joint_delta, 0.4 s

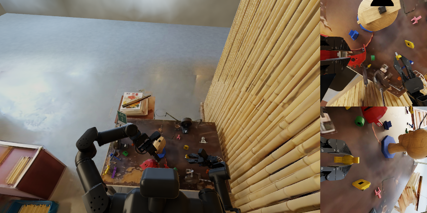R joints 11 -30 -7 -109 6 27 69, 422 -240 33, 34 64 -69, 88 -47 0, 25. L joints -96 41 -96 -104 138 65 27, 333 8 186, -14 -39 -91, -73 -58 36, 17. Camera -99 -3 1261, 66 1 -75, 5 -100 2

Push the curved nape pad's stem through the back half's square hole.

R519496454417467534535475 L513513557530550460415483
